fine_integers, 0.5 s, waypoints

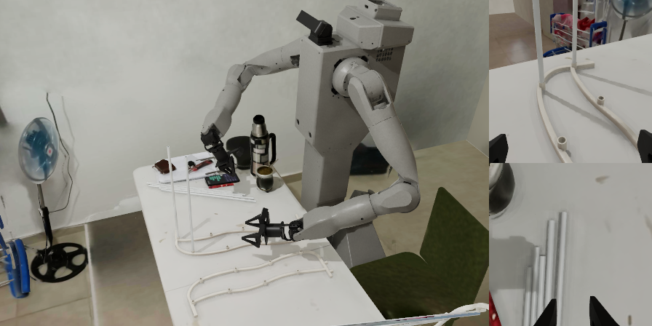R 429 -111 167, -42 26 -87, 48 88 4, 23. L 490 221 115, 85 -51 -15, -51 -86 0, 89. Camera 1002 1540 1421, -29 -77 -56, -93 36 0
42905,-11143,16667,-6348,-25633,-2205,2262,49046,22134,11543,20724,-5659,17810,8886

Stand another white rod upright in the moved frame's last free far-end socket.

40415,-10358,4184,-6872,-24607,-2059,2380,49042,22105,11531,20714,-5659,17814,8960
